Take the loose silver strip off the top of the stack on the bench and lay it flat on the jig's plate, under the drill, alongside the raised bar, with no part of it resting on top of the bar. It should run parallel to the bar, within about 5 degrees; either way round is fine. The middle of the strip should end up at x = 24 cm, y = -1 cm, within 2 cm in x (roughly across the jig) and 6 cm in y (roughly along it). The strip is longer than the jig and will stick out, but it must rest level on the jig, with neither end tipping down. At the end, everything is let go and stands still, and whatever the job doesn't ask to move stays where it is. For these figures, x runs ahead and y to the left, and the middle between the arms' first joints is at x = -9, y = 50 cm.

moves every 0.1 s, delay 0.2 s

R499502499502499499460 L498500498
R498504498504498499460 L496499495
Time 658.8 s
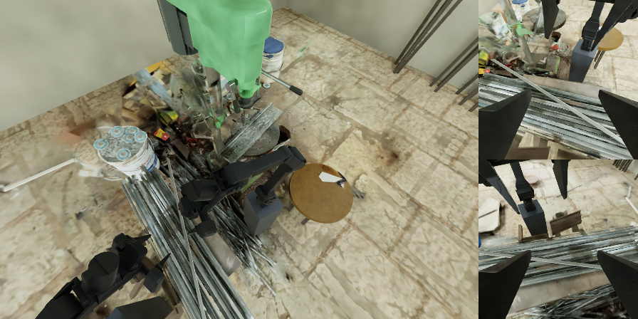C560 R453671289432564464453501589086 L436671270544565562580503441087

R494509496509495498460 L493498489
R492514494513493497481 L490497485
R490521492518489495500 L487497481
R490524490521487494500 L485496479
R490527489523485493500 L483495477
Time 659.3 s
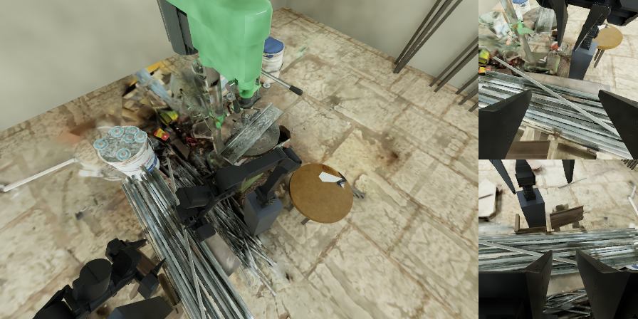C560 R450677286440574469444488582031 L432670264544565562580503441087

R490528489523484493500 L482495476
R491529490522483492500 L482496475
R493529490522482492500 L483495476
R495529491521482491500 L484496478
R495529491520481491500 L485496480
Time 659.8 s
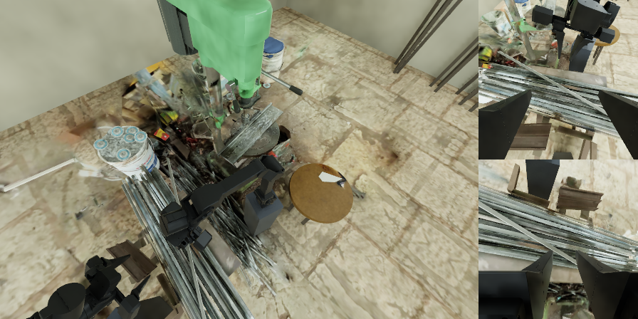C560 R446691281457589486421471553030 L423668252544564563581503441087

R496529492520481491500 L488497484
R497529492519480491500 L491497487
R499529493519480490500 L496498493
R499529494518480490500 L498499496
R500528494517480489500 L500499499
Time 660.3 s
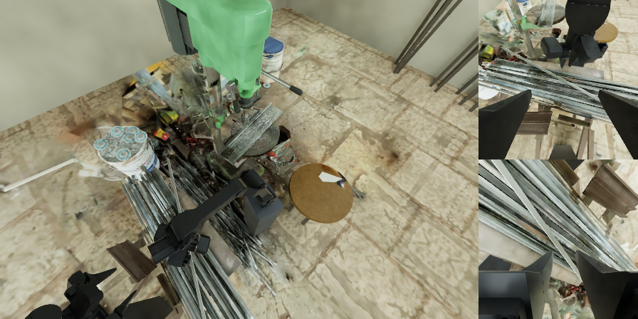C560 R444706277475597506404474512030 L418666245544564563580503441087

R501527495517480489500
R502524496515482490500
R501522497512484491500
R501516497509488492500
R501513498508490494500
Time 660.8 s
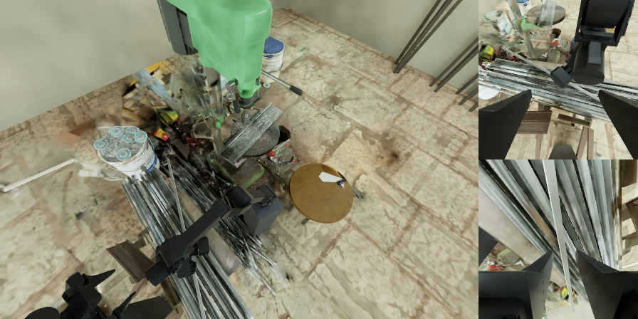C560 R445718274486596524403492478030 L418666245544564563581503441087

R500508499505493496500
R501506500503496497500
hold
hold
hold
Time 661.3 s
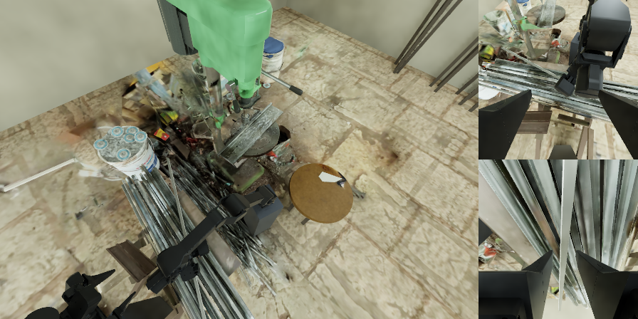C560 R446724274491594532407503464030 L418666245544564563580503441087

hold
R499501500
R499503499
R499503500
R500503500
R500504500
R499505500
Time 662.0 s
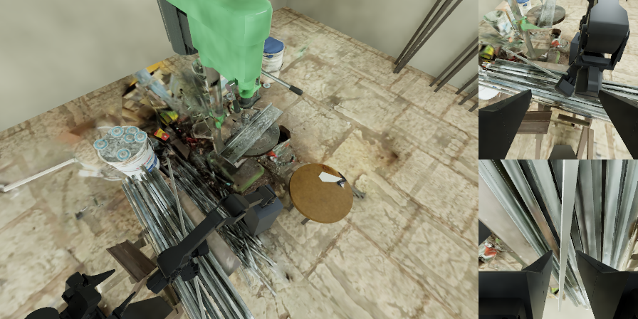C560 R446725273491594532407503464030 L418666245544564563580503441087

R500504500
R500504500
R500505500
R500505500
R500504500
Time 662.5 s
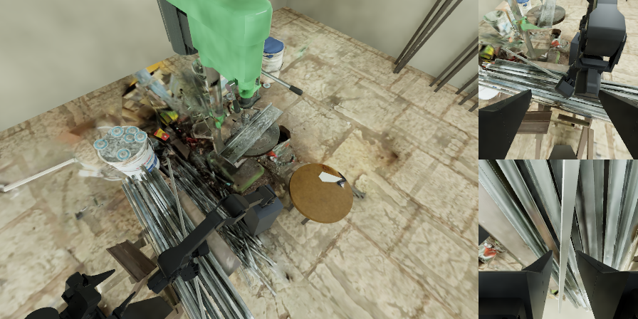C560 R446727273491594532407503464030 L418666245544564563580503441087

R500504500
R500504500
R500505500
R500505500
R500504500
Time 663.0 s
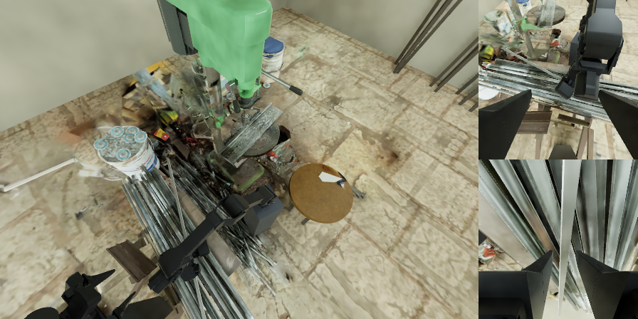C560 R445728273491594532407503464030 L418666245544564563580503441087

R500504500
R500505500
R500505500
R500504500
R500504500
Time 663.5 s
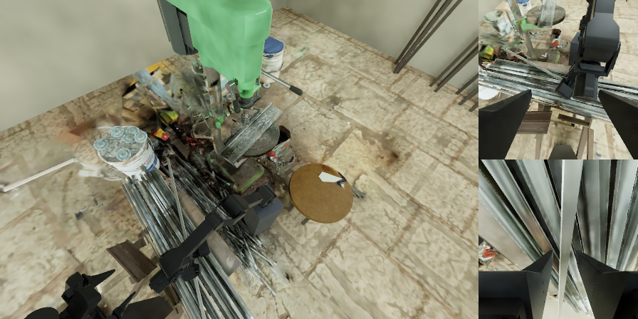C560 R445731273491594532407503464030 L418666245544564563580503441087

R500500500
hold
hold
hold
hold
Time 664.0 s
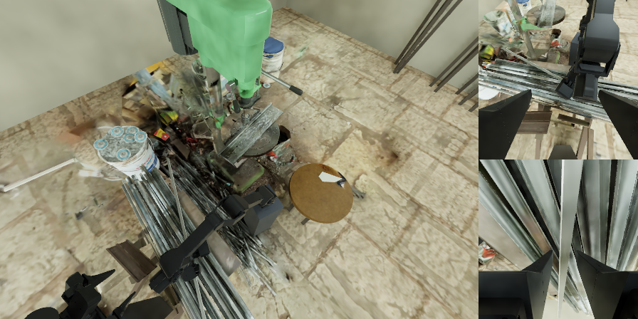C560 R445731273491594532407503464030 L418666245544564563580503441087

R500501500500500501470
R500501500500500501470
R501501501500500500485
R500500500500500500490
R500500500500500500490
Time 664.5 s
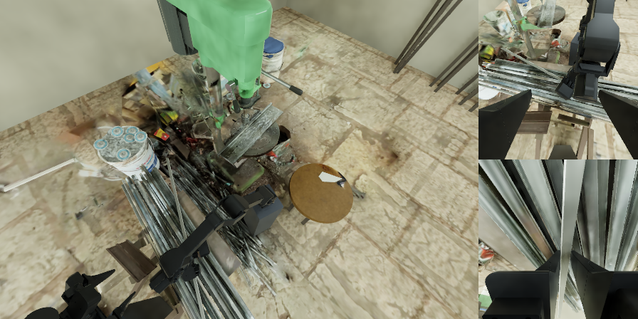C560 R445731273490594532407502464010 L418666245544564563580503441087

R500500500500500500490
R500498500
R500495500
R500489500
R499482499
R499478500
R499477500
R499482500
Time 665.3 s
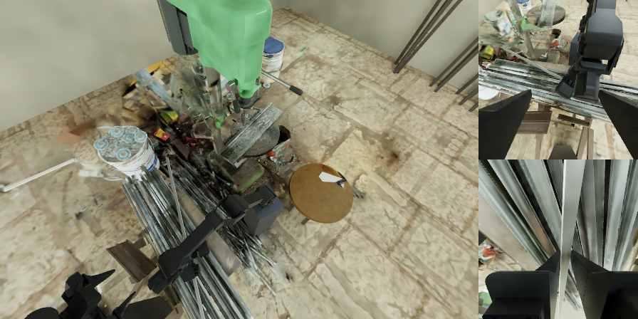C560 R445726273491594532407503464010 L418666245544564563580503441087

R499487500
R499493500
R499496500
R499497500
R499498500
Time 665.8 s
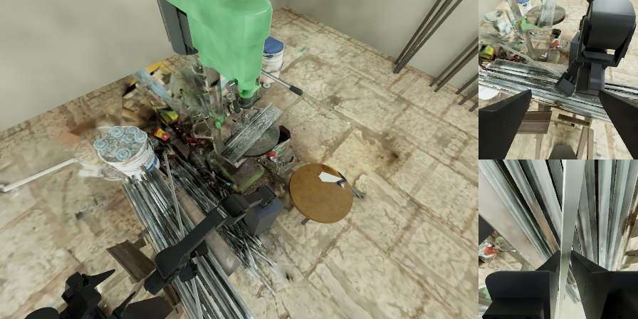C560 R445721273491594532407503464010 L418666245544564563580503441087

R499497500
R500498501
hold
hold
hold
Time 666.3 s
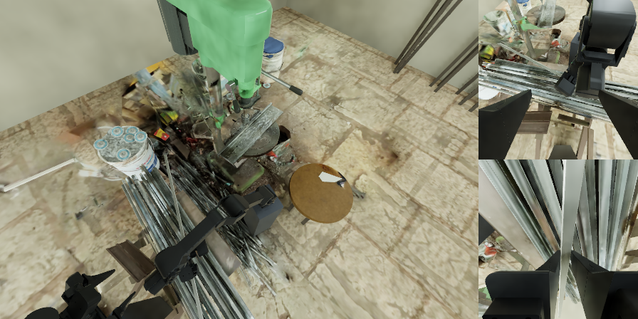C560 R445721273491594532407503464010 L418666245544564563580503441087

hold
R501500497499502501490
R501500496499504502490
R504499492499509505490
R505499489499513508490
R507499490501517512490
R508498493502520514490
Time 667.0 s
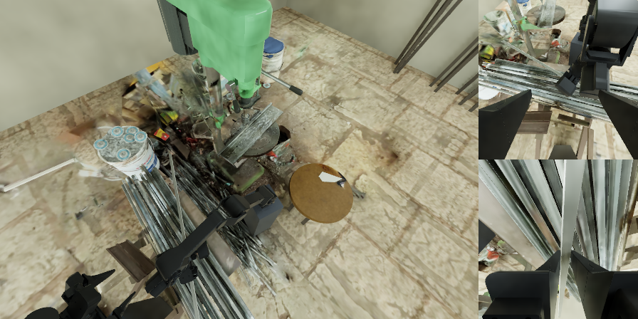C560 R447720270488594532403496475010 L418666245544564563580503441087

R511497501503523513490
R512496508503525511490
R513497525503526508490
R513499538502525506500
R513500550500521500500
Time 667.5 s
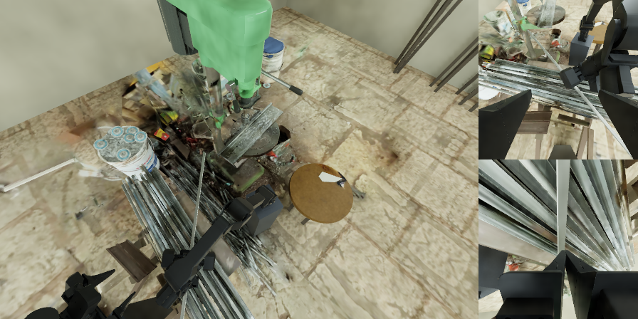C560 R452719273483589543404476513000 L418666245544564563580503441087

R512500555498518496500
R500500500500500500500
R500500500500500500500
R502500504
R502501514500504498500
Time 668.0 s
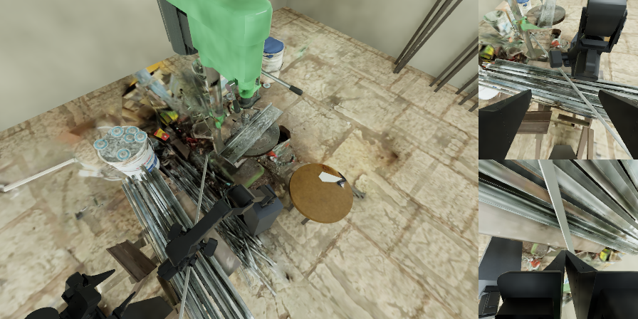C560 R455717284488589545408473528000 L418666245544564563580503441087

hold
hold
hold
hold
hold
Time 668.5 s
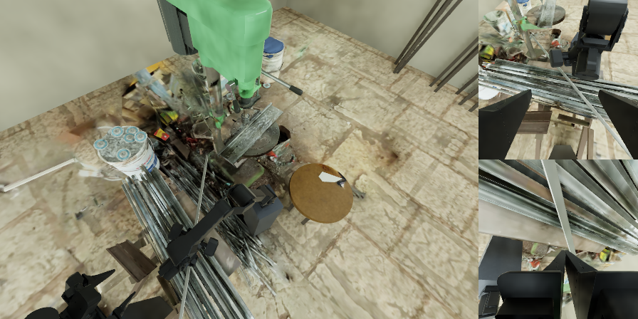C560 R455718288492589545409475533000 L418666245544564563580503441087

R499501497499499499530
R497501493498497498530
R494502484497492495523
R491504476496489493500
R490508474495487491500
R491511476495486490500
R493512481496487492500
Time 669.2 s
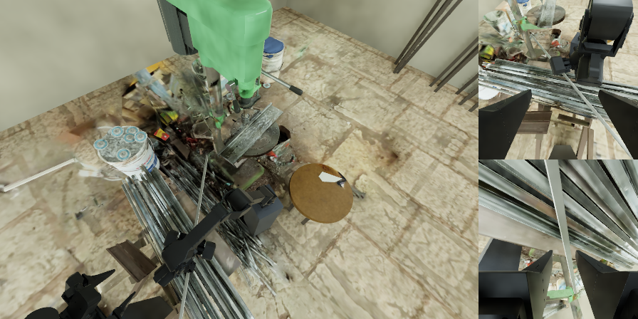C560 R452720280495592539403485521030 L418666245544564563580503441087

R495512486497490494500
R497509492498494496500
R498506495498496497500
R499503498
hold
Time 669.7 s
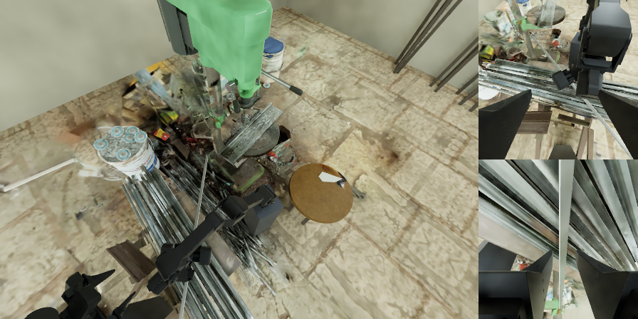C560 R449724274499594534400496506030 L418666245544564563580503441087

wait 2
R500502499
R501504500500500498500
R500504500
R500504500
R500504500500500499500
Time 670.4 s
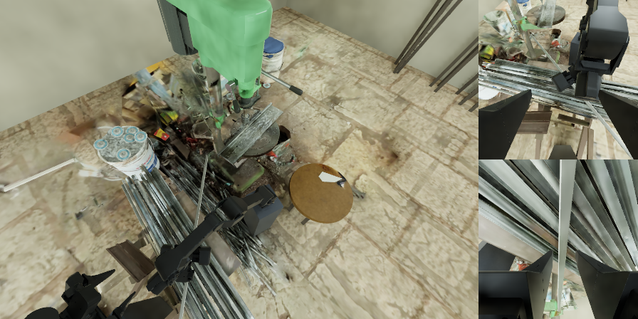C560 R449726273500594533400498505030 L418666245544564563580503441087

R501505500
R500505500500500498500
R500504500
R500504500
R500504500
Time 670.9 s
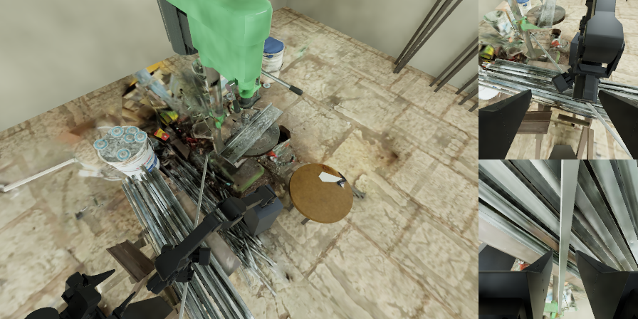C560 R449727273502594533400500506030 L418666245544564563580503441087

R500505500500500499500
R500505500
R500503500
R500504501
R500505500
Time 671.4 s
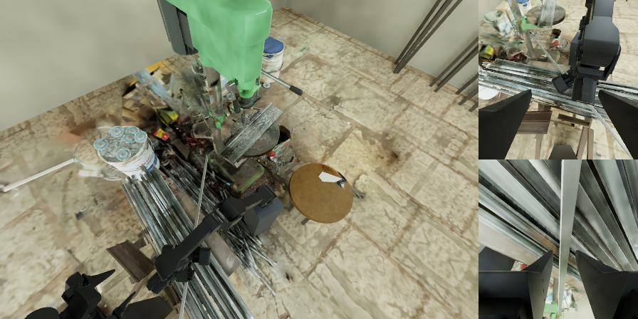C560 R449729273503594533400501506030 L418666245544564563580503441087

R500505500
R500505500
R501504500
R500500500
R500500500
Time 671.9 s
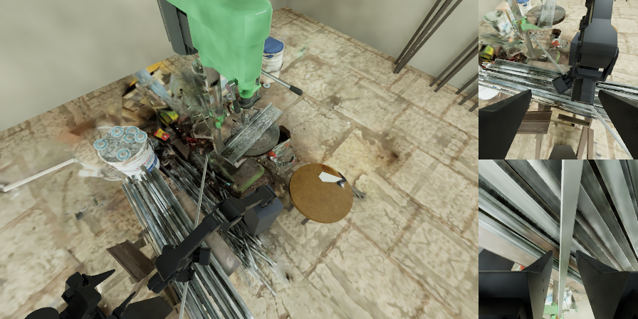C560 R449731273503594533400501506030 L418666245544564563580503441087

hold
hold
hold
R500501500500500501470
R500501500499500501470
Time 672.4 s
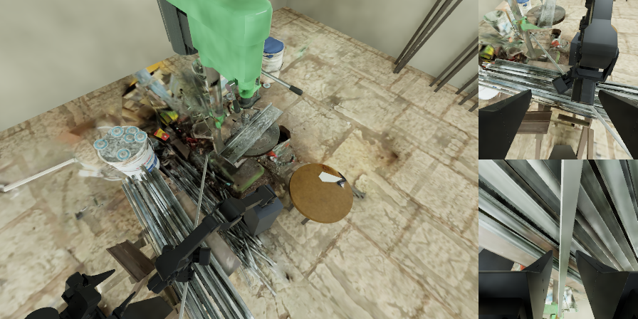C560 R449731273503594533400501506030 L418666245544564563580503441087

R501501500500500500485
R500500499500500500490
R500500500500500500490
R500501500500500500490
R501498500
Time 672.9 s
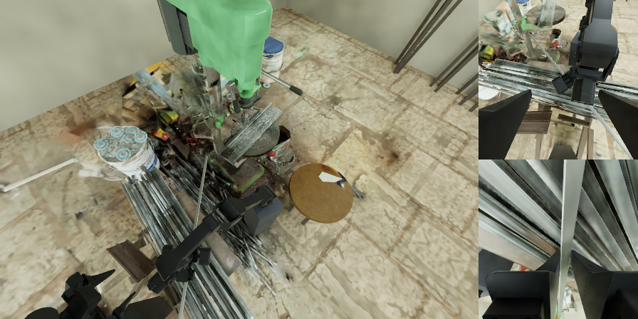C560 R449731273502594533400501505010 L418666245544564563580503441087

R500495501
R499489500500500503490
R498482500500500506490
R499478500500500508490
R498478501501500509490
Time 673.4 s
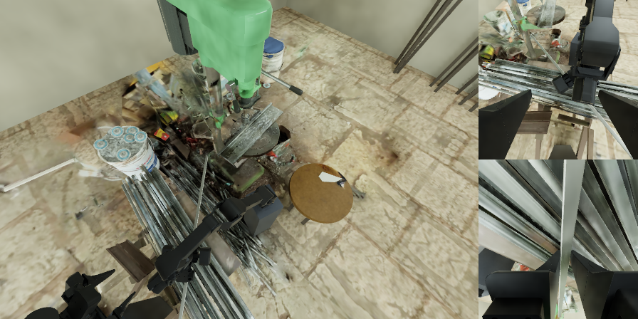C560 R449728273500594533400498505010 L418666245544564563580503441087

R499483501501500508490
R499488500500500506490
R499494500500500503490
R499496500
R499497501
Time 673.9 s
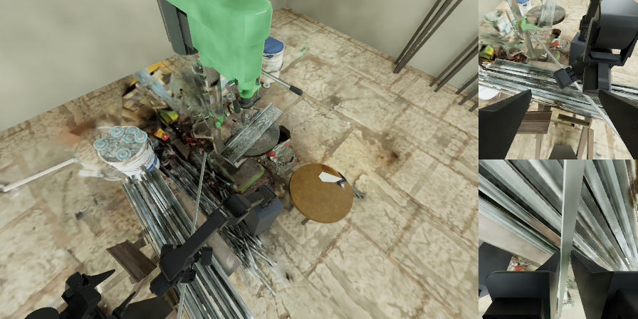C560 R449721273491594533401488505010 L418666245544564563580503441087

R499498500
R499498501
R499497500
R499498500
hold
hold
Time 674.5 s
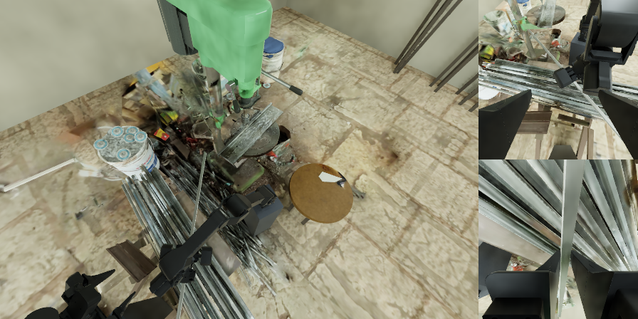C560 R449721273490594534401488505010 L418666245544564563580503441087

hold
R500496500501500500490
R500493500502500500490
R502492503503502502490
R504492505504503503490
R508494513504508505490
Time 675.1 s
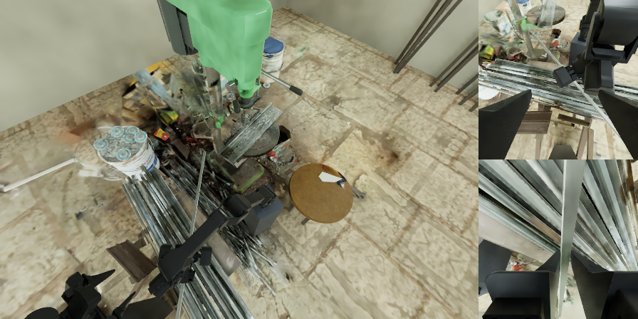C560 R449718273489593536401487505010 L418666245544564563580503441087

R511496520504511507490
R514499534504517506490
R514500544503520504490
R512500554501520499490
R510500558499518495490
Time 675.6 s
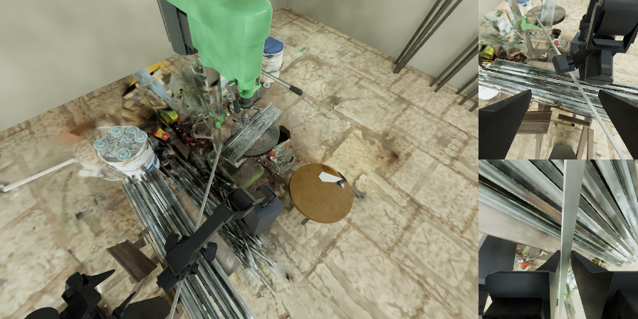C560 R454716284489589544405477522010 L418666245544564563580503441087

R509500560496516492490
R509500560494515491490
R510501561493512490490
R510501561492511490490
R513500562493508492490
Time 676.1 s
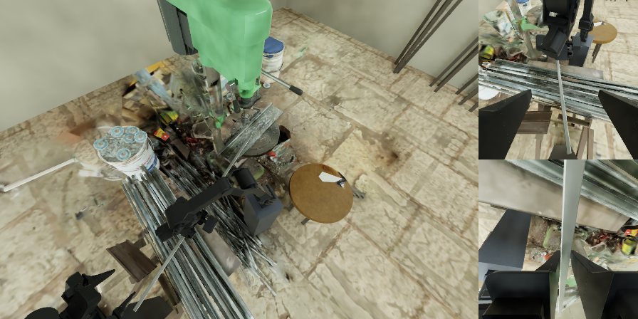C560 R458716316513592538416490553010 L418666245544564563580503441087

R515500563494507494490
R519500564497505497490
R522500564499504500490
R525500562499503501490
R528500561
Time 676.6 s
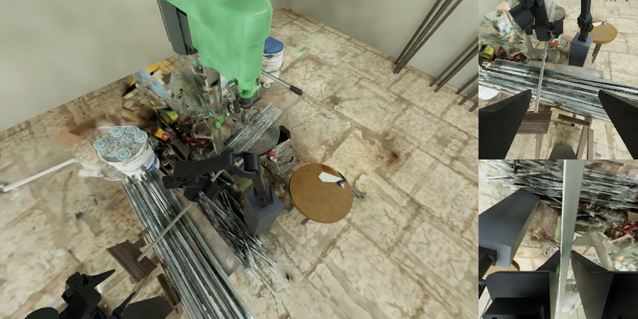C560 R466715348524593527423502563010 L418666245544564563580503441087

R531501560
R532501560
R531500556
R530500552499499500490
R526500545
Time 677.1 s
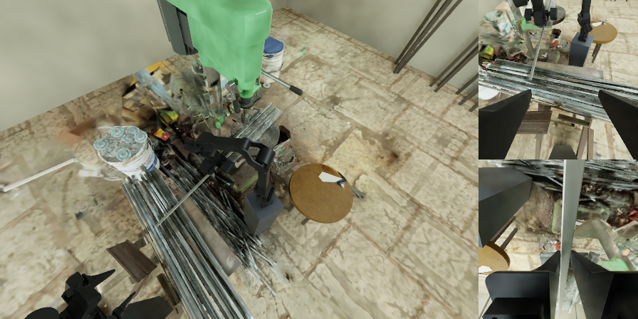C560 R481716378524594525424502565010 L418666245544564563580503441087

R523500539
R517500531500499500490
R513501525
R507501516
R504500511
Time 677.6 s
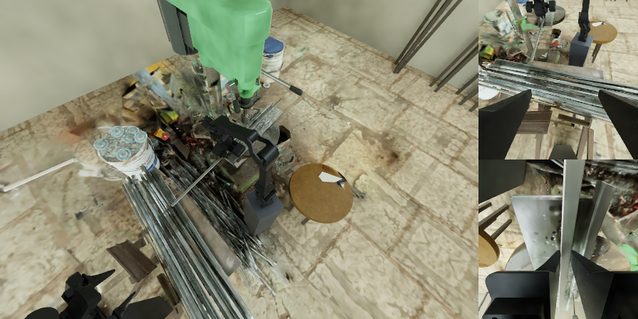C560 R491716397523594525423502563010 L418666245544564563580503441087

R502500505
hold
hold
hold
R500503499500499500490
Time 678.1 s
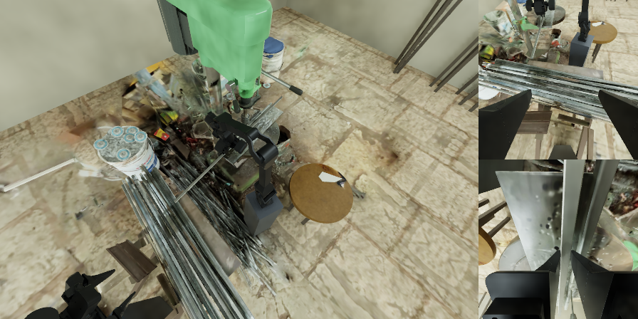C560 R493716399523594525423502563010 L418666245544564563580503441087

R500504499
R501505499
R501504500
R501504499
R500502500
R500503500
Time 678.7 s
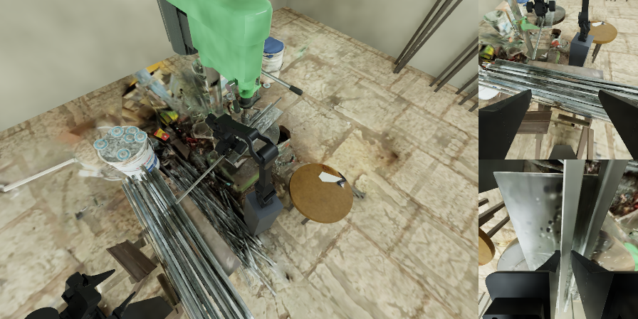C560 R493717399523594525422502563010 L418666245544564563580503441087

R500504500
R500505500
R500503500
R500503500
R500504500
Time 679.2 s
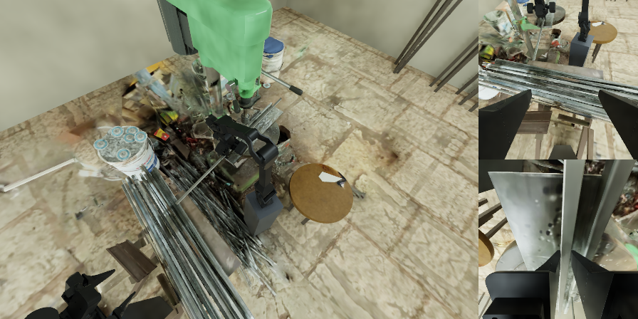C560 R493719399523594525422502563010 L418666245544564563580503441087

R500505500
R500503500
R500504500
R500504500
R500500500
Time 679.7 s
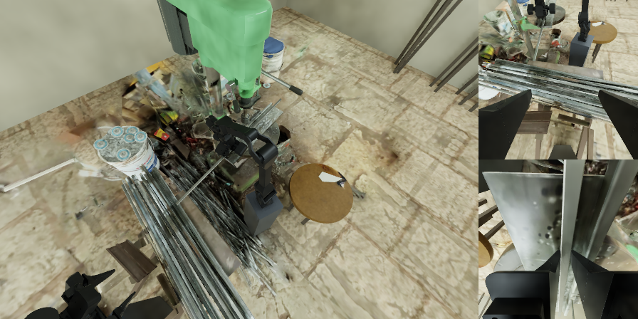C560 R493721399523594525422502563010 L418666245544564563580503441087

hold
hold
hold
R500501500500500500514
R500500500500500500513
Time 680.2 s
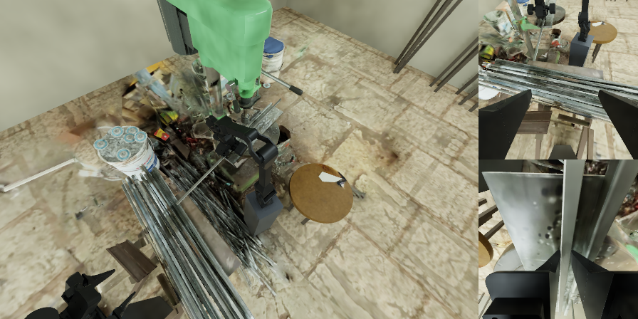C560 R493721399523594525422502563010 L418666245544564563580503441087

R500500500500500500512
R500500500
R500496499
R499492499
R497486497
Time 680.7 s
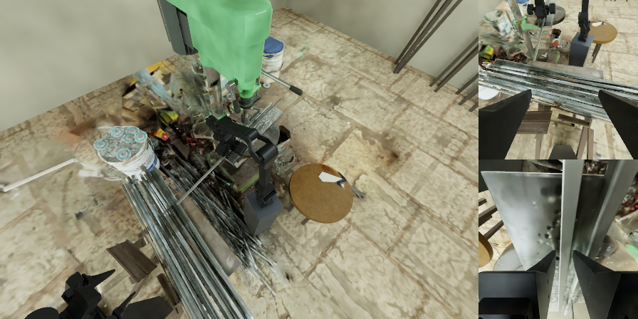C560 R493720399523594526422502563022 L418666245544564563580503441087

R496481494
R491478487
R487479480
R484482474
R484486470
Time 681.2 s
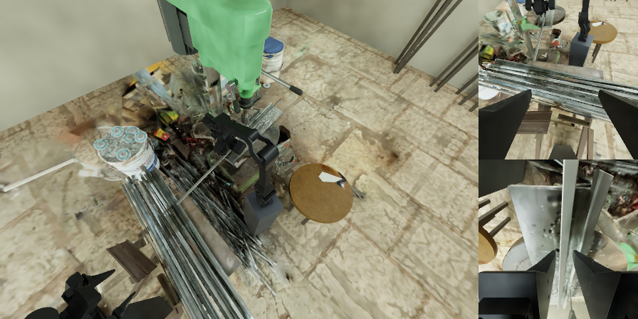C560 R489712394523594525422502562022 L418666245544564563580503441087

R487490474
R490494481
R496497491
R498498498
hold
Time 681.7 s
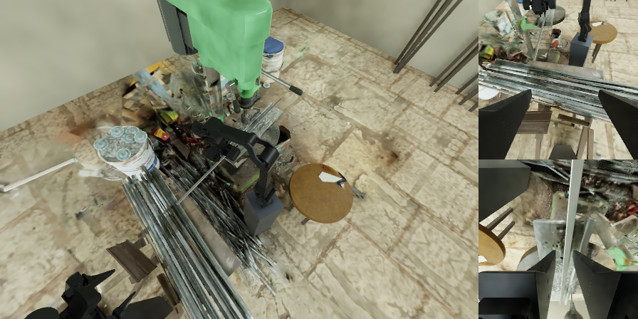C560 R484708384523594526422502562022 L418666245544564563580503441087

hold
hold
hold
hold
hold
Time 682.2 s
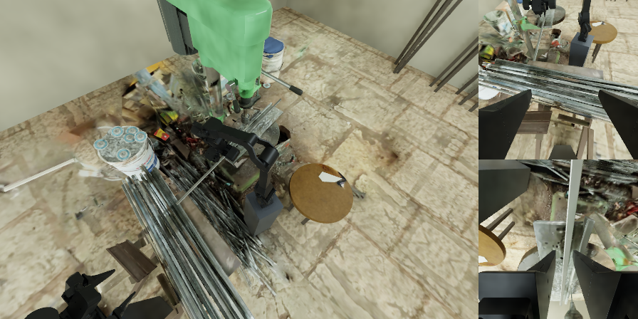C560 R484707384523594526422502563022 L418666245544564563580503441087

hold
hold
hold
hold
hold
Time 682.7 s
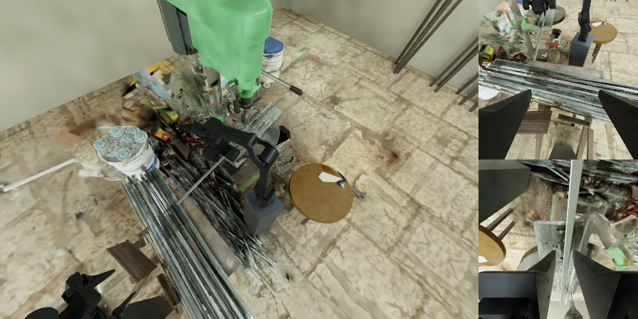C560 R484707384523594526422502563022 L418666245544564563580503441087

hold
hold
hold
hold
hold
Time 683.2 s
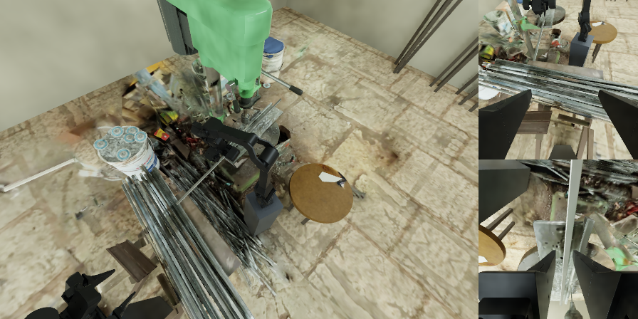C560 R484707384523594526422502563022 L418666245544564563580503441087

done
